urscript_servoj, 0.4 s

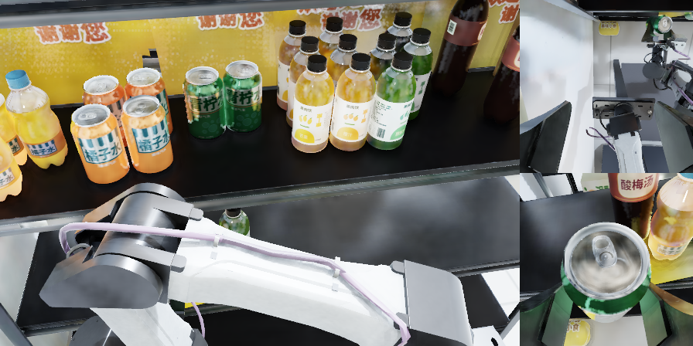R joints 71 169 64 70 69 41, 268 92 -188, 98 -2 -20, -5 -99 -15, 65. L joints 17 71 101 -93 7 14, 188 276 311, 46 1 -89, 2 -100 0, 87. Camera -164 -32 486, 72 -11 -69, -16 -99 0
servoj([1.2450, 2.9417, 1.1229, 1.2251, 1.2098, 0.7189]) # right
rq_move(65) # right
servoj([0.3046, 1.2342, 1.7549, -1.6290, 0.1248, 0.2506]) # left
rq_move(0) # left

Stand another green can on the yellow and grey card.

servoj([1.2145, 3.0065, 1.1472, 1.1619, 1.2348, 0.6935]) # right
rq_move(187) # right
